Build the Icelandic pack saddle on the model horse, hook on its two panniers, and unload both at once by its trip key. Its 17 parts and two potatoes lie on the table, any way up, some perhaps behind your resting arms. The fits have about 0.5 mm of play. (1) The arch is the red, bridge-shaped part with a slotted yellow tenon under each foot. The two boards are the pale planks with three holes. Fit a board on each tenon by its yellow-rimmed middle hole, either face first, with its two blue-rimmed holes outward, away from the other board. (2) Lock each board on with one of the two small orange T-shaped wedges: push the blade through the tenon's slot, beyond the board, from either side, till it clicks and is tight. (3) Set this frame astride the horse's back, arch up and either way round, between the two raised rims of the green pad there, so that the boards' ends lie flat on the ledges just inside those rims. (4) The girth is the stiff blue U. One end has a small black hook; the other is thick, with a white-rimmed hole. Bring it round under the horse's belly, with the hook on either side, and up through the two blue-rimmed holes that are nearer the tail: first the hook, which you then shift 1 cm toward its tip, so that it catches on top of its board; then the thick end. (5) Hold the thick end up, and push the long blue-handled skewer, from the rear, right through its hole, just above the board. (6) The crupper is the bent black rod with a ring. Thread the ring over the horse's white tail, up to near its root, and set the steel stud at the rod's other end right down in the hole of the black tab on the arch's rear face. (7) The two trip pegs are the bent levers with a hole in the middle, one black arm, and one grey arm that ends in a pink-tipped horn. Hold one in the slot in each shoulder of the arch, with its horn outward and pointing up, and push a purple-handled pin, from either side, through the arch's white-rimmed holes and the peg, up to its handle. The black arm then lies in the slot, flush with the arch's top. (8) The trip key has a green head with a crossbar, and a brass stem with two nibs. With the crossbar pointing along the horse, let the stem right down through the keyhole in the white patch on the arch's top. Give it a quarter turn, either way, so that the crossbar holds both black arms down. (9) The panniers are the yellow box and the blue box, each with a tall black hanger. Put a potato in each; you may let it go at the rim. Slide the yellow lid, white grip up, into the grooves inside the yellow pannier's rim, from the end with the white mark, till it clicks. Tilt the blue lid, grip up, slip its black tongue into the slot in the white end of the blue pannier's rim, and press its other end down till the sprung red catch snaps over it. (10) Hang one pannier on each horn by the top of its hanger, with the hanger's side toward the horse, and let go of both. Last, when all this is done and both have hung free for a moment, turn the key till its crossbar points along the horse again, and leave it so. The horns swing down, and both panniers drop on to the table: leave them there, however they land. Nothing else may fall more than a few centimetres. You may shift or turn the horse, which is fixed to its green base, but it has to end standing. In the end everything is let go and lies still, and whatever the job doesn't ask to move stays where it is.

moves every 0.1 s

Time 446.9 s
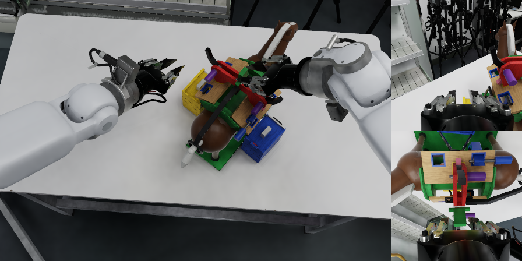C569 R524695358444571543439500421038e597621244 L488713374554554565576501435024e388634269

hold
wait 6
R505493495
R511486491
R514481490
R514482490
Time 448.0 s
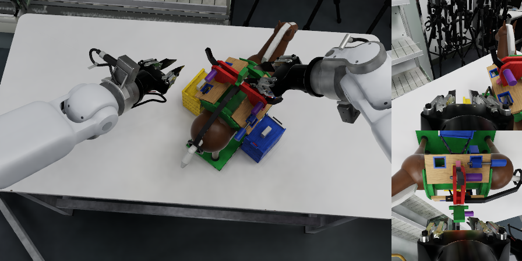C569 R528690355444571543439500421038e599620240 L488713374554554565576501435024e388634269

R514482489
R514482489
R508489494e500493489
R503497498e497494496
hold
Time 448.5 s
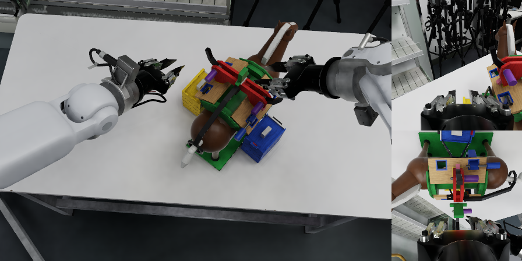C569 R532685352444571543439500421038e600618235 L488713374554554565576501435024e388634269

hold
hold
hold
hold
hold
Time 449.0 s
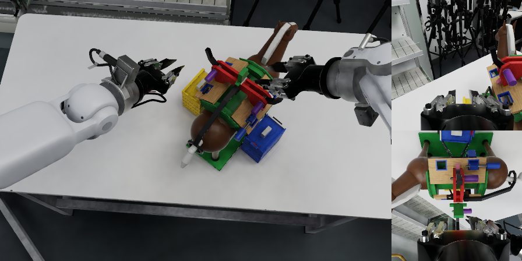C569 R532685352444571543439500421038e600618235 L488713374554554565576501435024e388634269

hold
hold
hold
hold
hold
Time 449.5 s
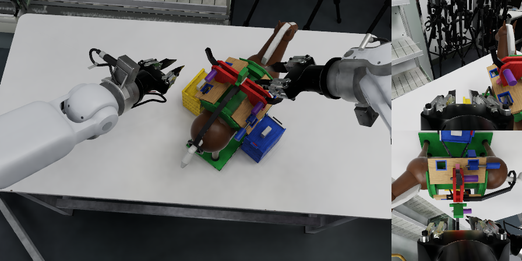C569 R532685352444571543439500421038e600618234 L488713374554554565576501435024e388634269

hold
hold
hold
hold
hold
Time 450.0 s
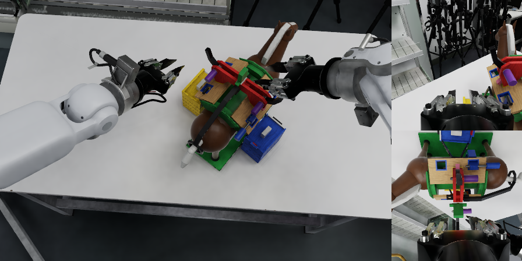C569 R532685352444571543439500421038e600618234 L488713374554554565576501435024e388634269

done
